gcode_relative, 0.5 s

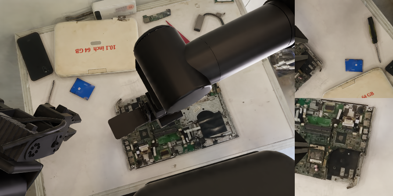R 289 -23 105, 7 0 -100, 97 22 6, 5. L 301 194 188, 19 -19 -96, 73 -63 27, 22. Camera 167 47 755, 26 -7 -96, -25 -97 0

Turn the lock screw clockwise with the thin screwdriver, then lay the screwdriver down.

T1 G91 G1 X0.8 Y0.2 Z0.5 A0.7 B-0.3 C-11.6 S0.0
T2 G91 G1 X0.0 Y0.0 Z0.0 A0.0 B0.0 C0.0 S22.2
